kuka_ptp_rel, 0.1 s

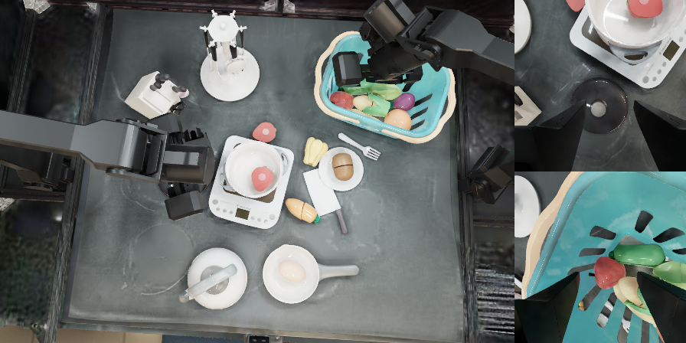R joints -42 88 66 -48 -8 40, 199 -183 108, 11 35 -93, 22 -92 -32, 59. L joints -3 87 70 -60 -9 -22, -2 152 119, 14 -22 -97, -95 -30 -7, 48. Camera -169 13 908, 21 1 -98, 3 -100 0

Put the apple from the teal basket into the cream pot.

R: GRIP(58.6)
L: PTP_REL {A1 0.06, A2 -2.50, A3 -2.92, A4 1.21, A5 -0.19, A6 -2.59}
